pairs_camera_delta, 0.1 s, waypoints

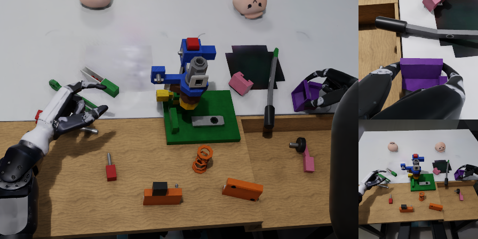R 321 -65 1051, -74 36 57, -1 -85 53, 57, tips -3 85 171, -5 160 186, -16 93 120, -33 96 122, -55 97 120. L -152 -41 827, 98 -10 18, -16 -91 37, 36, tips 0 108 159, -1 167 168, 8 104 106, 27 105 107, 46 109 110. Camera 849, 13 -54 -83

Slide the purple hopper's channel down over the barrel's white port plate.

R: position x=-1 y=-9 z=-21 rotation rx=-0.5 ry=-0.7 rz=+0.1 grip=-45 | L: position x=+0 y=-1 z=+0 rotation rx=-0.3 ry=+0.1 rz=+0.4 grip=+5 thumb thumb_x=+0 thumb_y=+1 thumb_z=+0 index index_x=+0 index_y=+0 index_z=+0
